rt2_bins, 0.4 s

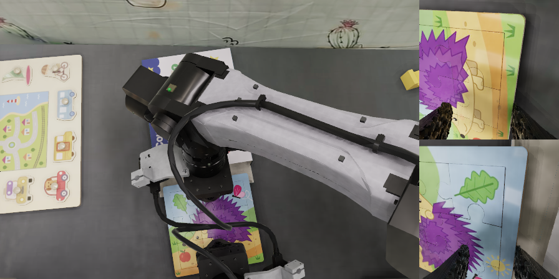R 178 25 40, -27 -4 -96, 95 14 -27, 38. L 67 6 28, 45 7 -89, -88 -15 -46, 49. Camera 80 24 620, 29 -1 -96, -1 -100 0

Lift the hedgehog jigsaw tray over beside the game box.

0 149 138 130 139 101 127 156 120 126 124 122 153 129 122
